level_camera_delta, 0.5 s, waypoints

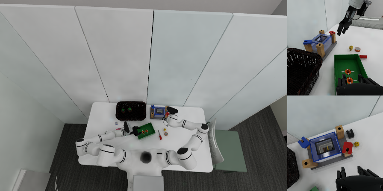R 233 1351 520, 0 93 37, 94 13 -32, 35. L -16 1357 418, 73 62 30, 36 2 -93, 32. Camera 1462, 1 86 50, 100 -1 0

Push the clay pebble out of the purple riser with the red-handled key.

R489522447523480499499 L474493497498498500499
